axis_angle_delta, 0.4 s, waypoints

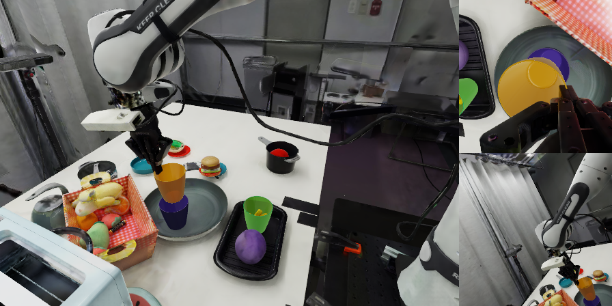R 625 -21 189, -17 0 -99, 99 -1 -17, 3. Camera 250 404 563, 33 -79 -52, -92 -39 0

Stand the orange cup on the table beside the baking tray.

position: -11.3 8.6 -0.8; rotation: 0.01 -0.02 1.00 14.4; gripper: 0.0
